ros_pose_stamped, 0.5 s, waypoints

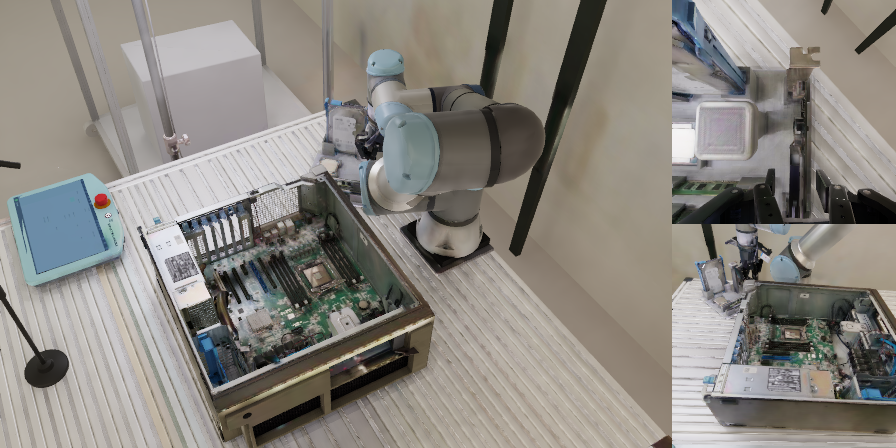R 37 -220 68, -5 -2 -100, -72 70 3, 44. Camera 739 745 1147, -35 -59 -73, -86 51 0
pose: {position: {x: 0.0366, y: -0.2198, z: 0.0683}, orientation: {x: 0.390, y: -0.920, z: -0.002, w: 0.029}}
gripper: {position: 0.0444}

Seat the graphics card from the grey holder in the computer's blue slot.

pose: {position: {x: 0.0369, y: -0.2192, z: 0.0649}, orientation: {x: 0.392, y: -0.919, z: -0.002, w: 0.028}}
gripper: {position: 0.0020}
